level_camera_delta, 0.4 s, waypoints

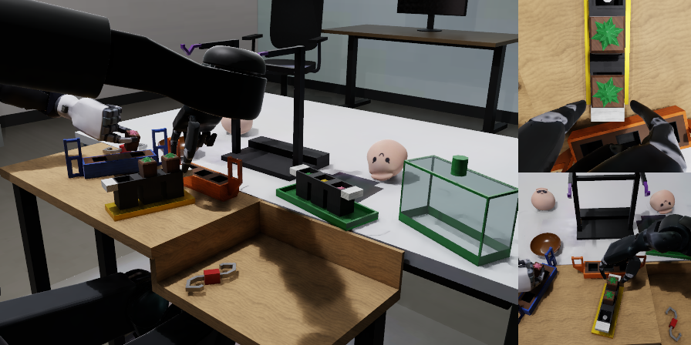R -156 342 979, -20 97 -14, -51 2 86, 45, tips -3 90 170, -5 152 186, -15 93 120, -33 96 122, -55 97 119. L -290 339 1168, 84 34 43, 39 16 -90, 26, tips -1 110 159, 0 159 167, 8 104 106, 27 105 107, 46 109 110. Camera 418, 0 34 94, 100 1 0

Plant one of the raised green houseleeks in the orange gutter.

R500500500500500500505t500501500i500500500 L508506497501501499490t500499500i500500500
